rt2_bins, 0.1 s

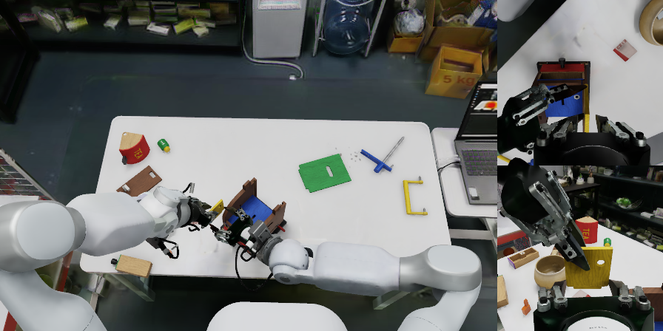R 473 111 198, 56 66 -50, 76 -65 0, 64. L 474 120 240, 38 -32 -87, 65 76 1, 27. Camera 48 -13 1338, 46 3 -89, 3 -100 -2

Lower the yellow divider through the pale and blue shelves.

0 128 128 128 128 128 128 190 128 128 128 128 130 128 255
